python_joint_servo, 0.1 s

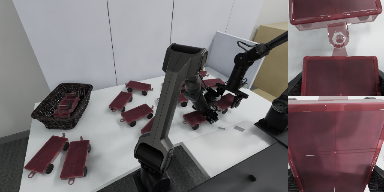R joints 10 88 -35 21 47 78, 186 -215 64, -12 26 -96, -99 -11 10, 74. L joints -58 118 -57 -84 16 113, 176 -95 28, 1 -58 -82, -100 -1 -1, 73. Camera -229 435 569, 74 -33 -58, -41 -91 0
right.servo_j([0.172, 1.535, -0.613, 0.358, 0.821, 1.369])
right.gripper.move(0.074)
left.servo_j([-1.014, 2.055, -0.988, -1.458, 0.284, 1.969])
left.gripper.move(0.073)

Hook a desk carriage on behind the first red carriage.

right.servo_j([0.142, 1.544, -0.597, 0.362, 0.803, 1.327])
right.gripper.move(0.062)
left.gripper.move(0.061)
